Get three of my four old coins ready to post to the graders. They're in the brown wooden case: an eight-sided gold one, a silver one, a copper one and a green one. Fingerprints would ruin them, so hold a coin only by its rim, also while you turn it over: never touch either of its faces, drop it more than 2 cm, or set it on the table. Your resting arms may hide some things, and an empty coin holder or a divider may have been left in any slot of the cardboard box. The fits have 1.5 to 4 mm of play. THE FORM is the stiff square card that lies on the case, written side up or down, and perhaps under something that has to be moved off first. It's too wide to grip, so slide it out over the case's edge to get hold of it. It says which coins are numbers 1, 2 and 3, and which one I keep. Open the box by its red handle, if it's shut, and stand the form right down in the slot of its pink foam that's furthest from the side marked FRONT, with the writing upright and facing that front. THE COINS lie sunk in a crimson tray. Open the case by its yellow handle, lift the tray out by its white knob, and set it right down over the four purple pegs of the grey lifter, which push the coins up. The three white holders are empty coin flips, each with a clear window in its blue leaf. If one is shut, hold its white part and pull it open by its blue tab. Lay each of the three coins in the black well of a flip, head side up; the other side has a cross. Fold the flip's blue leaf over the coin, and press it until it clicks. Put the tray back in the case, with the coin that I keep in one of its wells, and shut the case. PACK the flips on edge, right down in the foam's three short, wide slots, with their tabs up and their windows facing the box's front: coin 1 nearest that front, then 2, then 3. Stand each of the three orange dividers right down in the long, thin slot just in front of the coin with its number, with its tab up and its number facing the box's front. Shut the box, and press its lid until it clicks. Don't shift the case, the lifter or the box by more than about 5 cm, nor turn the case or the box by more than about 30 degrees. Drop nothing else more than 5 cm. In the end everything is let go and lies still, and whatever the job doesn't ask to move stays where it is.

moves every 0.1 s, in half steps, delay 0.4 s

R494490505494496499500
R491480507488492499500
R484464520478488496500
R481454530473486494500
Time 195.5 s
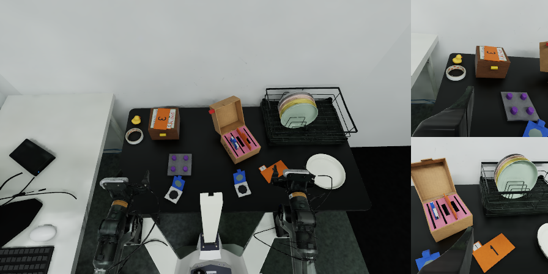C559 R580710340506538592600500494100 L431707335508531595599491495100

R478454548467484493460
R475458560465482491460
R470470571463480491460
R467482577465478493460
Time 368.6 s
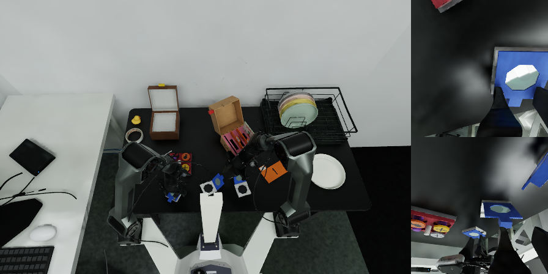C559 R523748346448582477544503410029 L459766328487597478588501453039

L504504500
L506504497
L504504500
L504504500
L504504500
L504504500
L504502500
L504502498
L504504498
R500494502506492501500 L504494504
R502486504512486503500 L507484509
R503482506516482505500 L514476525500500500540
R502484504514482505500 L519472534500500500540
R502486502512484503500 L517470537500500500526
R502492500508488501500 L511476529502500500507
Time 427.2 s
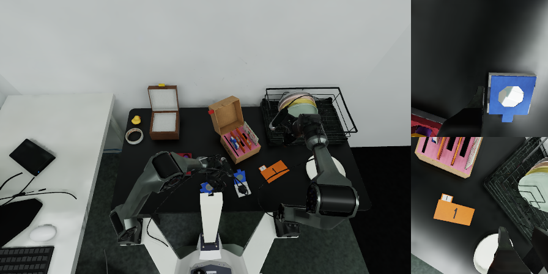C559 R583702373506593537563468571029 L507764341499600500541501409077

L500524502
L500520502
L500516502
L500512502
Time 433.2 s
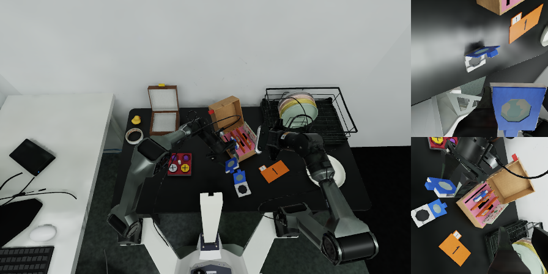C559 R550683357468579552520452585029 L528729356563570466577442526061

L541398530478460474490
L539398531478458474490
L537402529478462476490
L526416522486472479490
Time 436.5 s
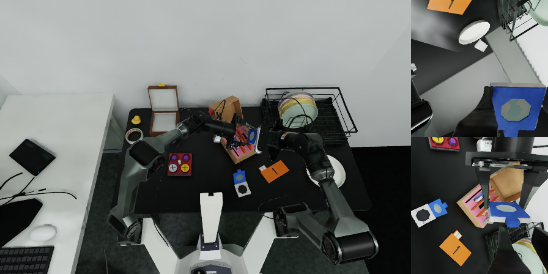C559 R550685357468580551520453586029 L545700369592540497524451584061

R495510514
R495510514
R495508514
R495504512
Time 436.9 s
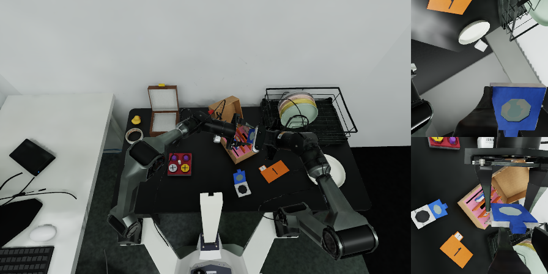C559 R548688359469581550521454586029 L545700369592540497524451584061

R497504510
R497500508
R499500506
R499500506504500500471
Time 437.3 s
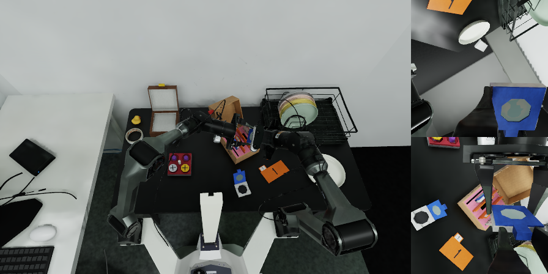C559 R548690361469581550521454587029 L545700369592540497524451584061

R499500506504500500471
R498502502502500500484
R498502502502500500485
R498500502500498500485
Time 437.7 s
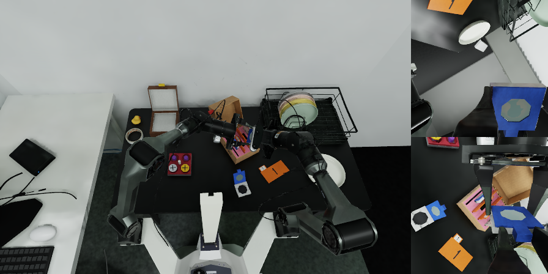C559 R548690361469580551521453586016 L545701368592540496525451584061

hold
hold
hold
hold
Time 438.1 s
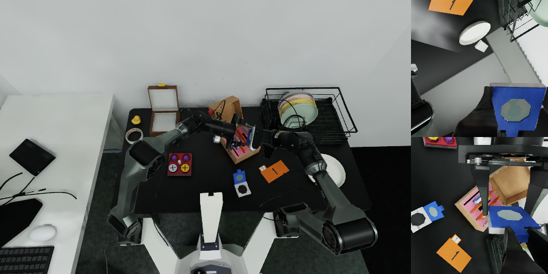C559 R548690362469580552522453585016 L544701369592540496525451584061

L500498500500500498517
L500498500500500498517
L500498500500500500512
R500494500
R500494500
R500494500 L498504498
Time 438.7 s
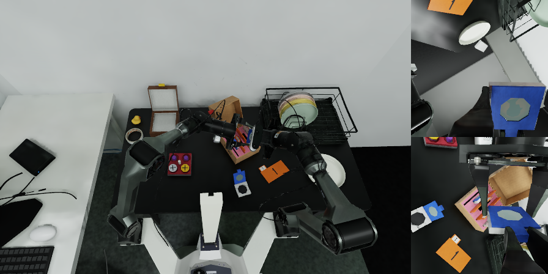C559 R547691362469581551519453586016 L545700369592539497524451584076

R500494502 L500504498
R502496502 L500502498
R502496500
hold
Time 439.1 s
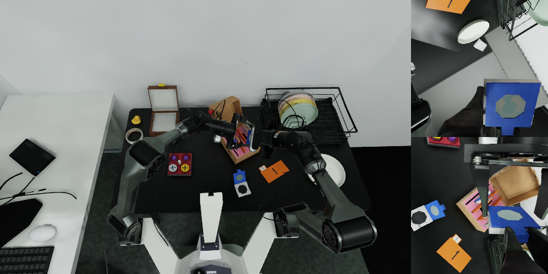C559 R547691362469581550519454586016 L545700369592539497524451584077

hold
hold
hold
hold
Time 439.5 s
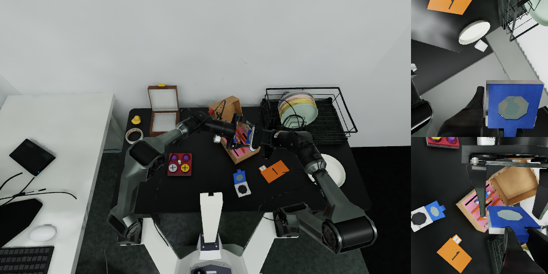C559 R547691362469580550520454586016 L545700369592540496525451584077

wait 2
R497514514497494494490 L480494504
R495526529493488489490 L462488505
R492542545490478479490 L438478502505498508500
R491556555486470475490 L420476503507496513500
R494544541490474479490 L436484502505496514500
R495544537490474479490 L432494504508496517500
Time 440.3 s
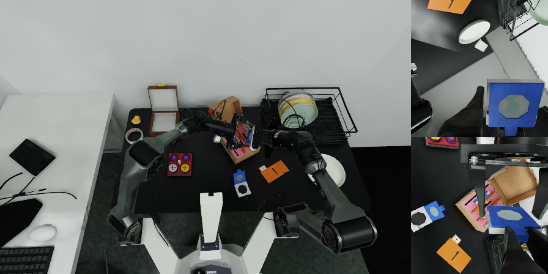C559 R547692363469581549518454587016 L544699368592539496525451583077

R495544537488474479490 L422504507510494521500
R493546537488474477490 L416506508510494525500
R493546535488472477490 L413516516510494523500
R493546535488472477490 L411526518510494521500
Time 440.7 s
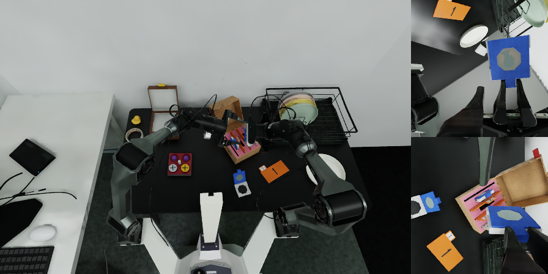C559 R545699370472587541502458591016 L533694368589545500527448581077

R493548535488472477490 L409536520510494521500
R494538523490478481490 L431532514508496517500
R496538522490478481490 L431534516507498515500
R494540527490476481490 L427538519507498513500
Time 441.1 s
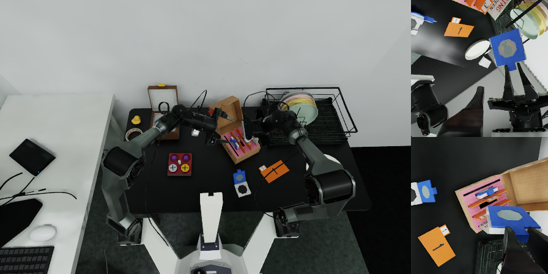C559 R545705377476592532487464592016 L520694370583555506531446578077

R493546533488474479490 L418544522507498515500
R496538522490478483490 L435536518505498512500
R494546527488476479490 L435536516505498512500
R493554535486472475490 L431540516505498512500
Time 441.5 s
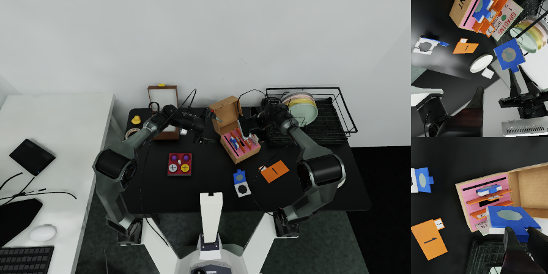C559 R544710383481595526474470592016 L509698373578562510534445576077

R494546527488476479490 L445532513505500510500
R499552516490480483490 L467522507503500506500
R499554510491484487490 L484512501
R499546506493486491490 L492510499
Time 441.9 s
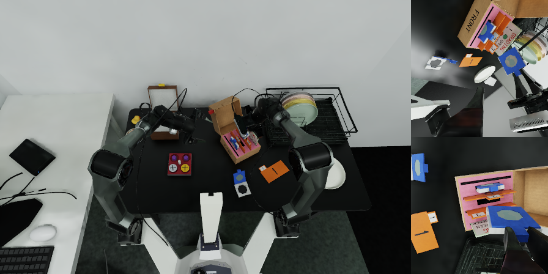C559 R543717389487597519462478590016 L498703376574566514536444575077

R498544500495490492490 L494510497
R498540498497492494490 L494510497
R498538498500494496490 L494508499
R500540496498494496490 L496504500
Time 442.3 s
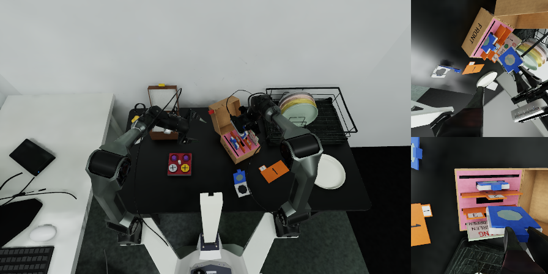C559 R542724392492599513454484588016 L494704377573567515537444574077

R499532494498494496490
R499530494498494496490
R499528494498494496490
R499530492498496496490
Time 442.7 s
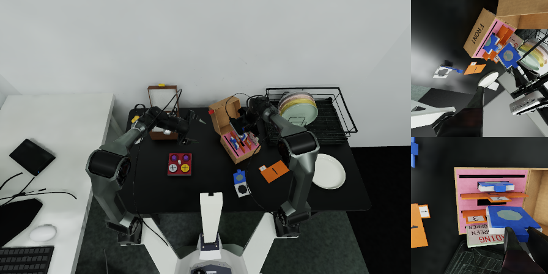C559 R542728392492599513453484587016 L494705377572568514537444574077

R499532492498496496490
R499530492498496496490
R499524492498494496490
R499518492498494496490
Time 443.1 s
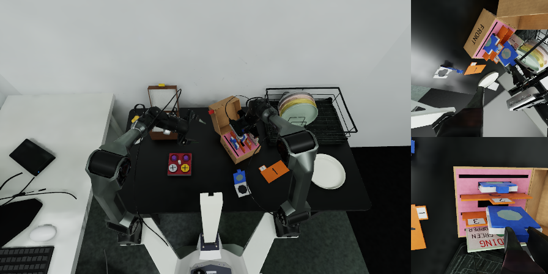C559 R542731392492599514453484587016 L494705377572568514537444574077

R499514492498494496490
R499514492496496496490
R499514492496496496490
R499512492498496496490
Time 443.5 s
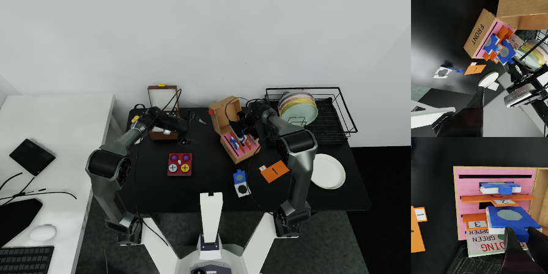C559 R542733392492599514453484587016 L494705377572568514537444574077

R499506494
R502504498
hold
hold
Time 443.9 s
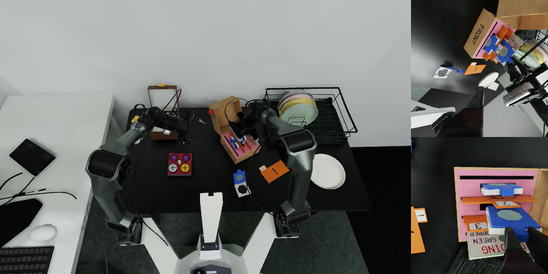C559 R542734392493599513452485587016 L494705377572568514537444574077

hold
hold
R500502502
R502504502502502498490
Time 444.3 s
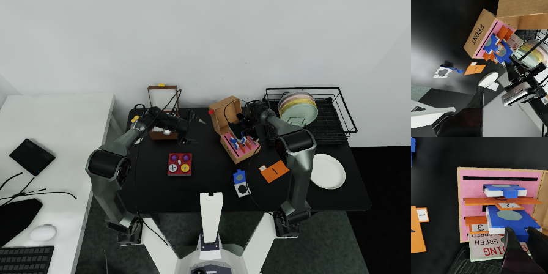C559 R542735391494599512451486586016 L494705377572568514537444574077

R502506502
R502510502
R500510502
R500510500
R500506500
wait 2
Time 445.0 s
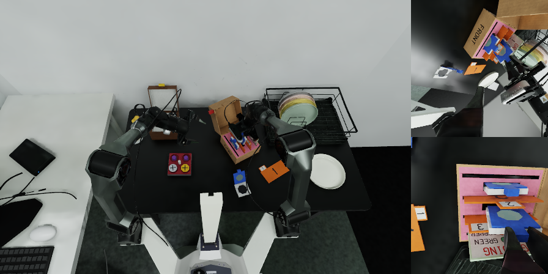C559 R543736392495599513451486586016 L494705377572568514537444574077

hold
hold
R500502500
R500504498
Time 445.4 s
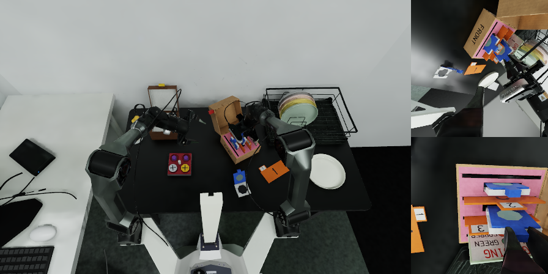C559 R543737392495599513451486586016 L494705377572568514537444574077

R500508498
R500512498502502500490
R498512500
R498510502
R500506502
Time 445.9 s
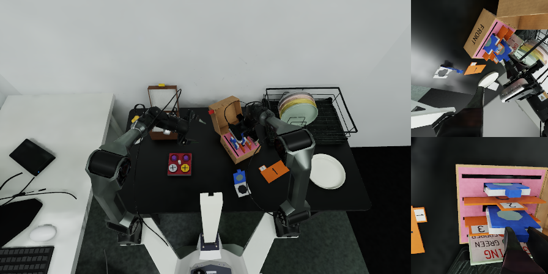C559 R543737392495599513452486586016 L494705377572568514537444574077

hold
hold
hold
hold
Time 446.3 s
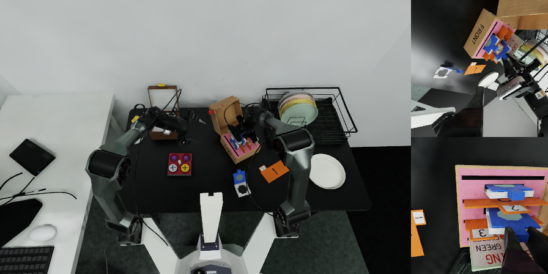C559 R543739392495599514452485587016 L494705377572568514537444574077

R500498498
R502498498
R506498495
R505498493
R506496495
R505496493
R503494494
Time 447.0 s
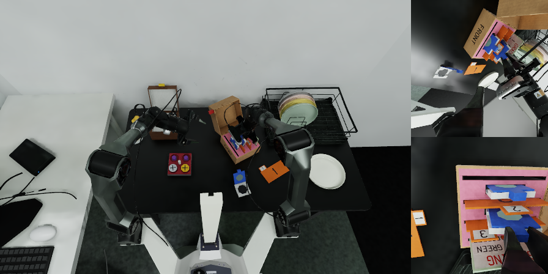C559 R543740391495599514452486587016 L494705377572568514537444574077

R504494496
R504496496498500500490
R502498496496500498490
R502498498494500497490
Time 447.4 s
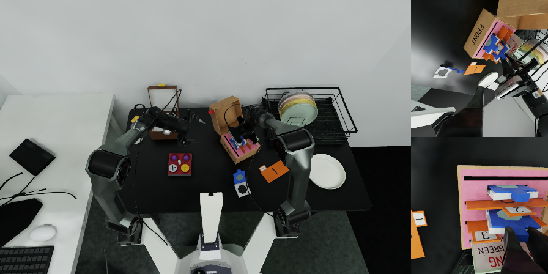C559 R543740391495599515452485587016 L494705377572568514537444574077

R498498502492500497490
R498500502491500495490
R498502502491500495490
R498504502491500495490
R498504502489500495490
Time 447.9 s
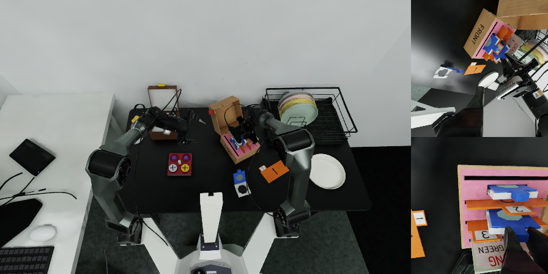C559 R543740391496599513452486587016 L494705377572568514537444574077

R496504502489500495490
R496502502489500495490
R498502502492500497490
R498502502492500497490
